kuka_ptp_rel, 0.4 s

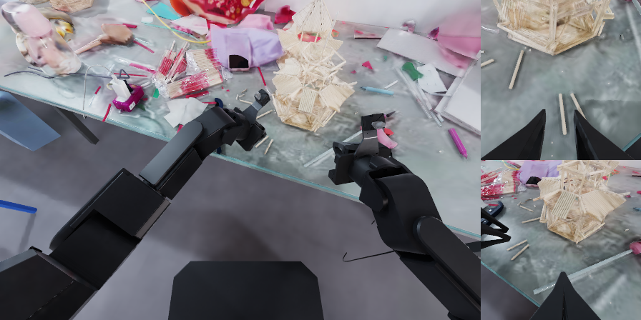R joints 4 33 29 -124 -20 -30 43, 484 -191 139, 86 16 -49, 18 -98 0, 0. L joints 26 -10 -38 80 26 -17 -50, 589 -30 55, 43 -58 -69, -79 -61 2, 29. Torso joints 72. Base. Camera 217 25 538, 50 0 -87, 0 -100 0

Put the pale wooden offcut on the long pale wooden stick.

L: PTP_REL {A1 8.61, A2 -3.46, A3 0.79, A4 -10.67, A5 4.61, A6 -12.19, A7 3.73}
L: GRIP(30.2)
